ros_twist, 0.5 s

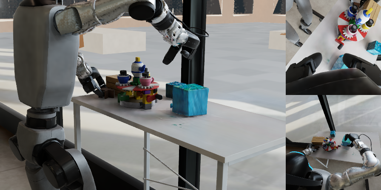R 321 -172 199, -5 63 -77, 86 42 29, 40, tips -27 54 126, -27 101 119, -53 38 50. L 354 226 15, 40 -52 -76, 79 61 0, 45, tips 23 55 123, 27 108 126, 50 39 48. Camera -589 -1060 372, 65 72 -22, 74 -67 1

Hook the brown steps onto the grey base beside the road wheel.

right_twist: {linear: {x: -0.002, y: 0.005, z: -0.001}, angular: {x: 0.04, y: 0.02, z: -0.02}}
right_gripper: {position: 0.053}
right_thumb: {thumb_x: 0.000, thumb_y: -0.003, thumb_z: 0.000}
right_index: {index_x: -0.001, index_y: 0.002, index_z: 0.000}
right_middle: {middle_x: 0.000, middle_y: 0.000, middle_z: 0.000}
left_twist: {linear: {x: 0.000, y: 0.000, z: 0.011}, angular: {x: -0.01, y: 0.00, z: -0.01}}
left_gripper: {position: 0.000}
left_thumb: {thumb_x: 0.000, thumb_y: 0.000, thumb_z: 0.000}
left_index: {index_x: 0.000, index_y: 0.000, index_z: 0.000}
left_middle: {middle_x: 0.000, middle_y: 0.000, middle_z: 0.000}
